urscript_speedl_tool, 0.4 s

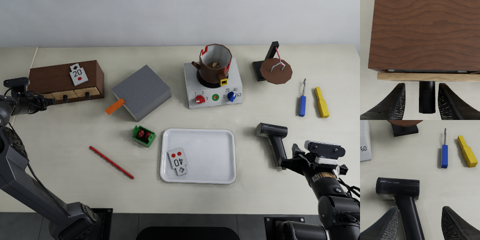R 333 678 210, 11 62 78, 99 0 -14, 45. L -547 789 436, -8 84 54, 99 0 15, 35. Camera 855, -3 91 41, 100 3 0

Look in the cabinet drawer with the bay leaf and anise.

speedl(in_tool([0.000, 0.000, 0.000, 0.00, 0.00, 0.00]), a=5) # right
rq_move(135) # right
speedl(in_tool([-0.001, -0.002, -0.001, 0.00, 0.00, 0.00]), a=5) # left
rq_move(162) # left
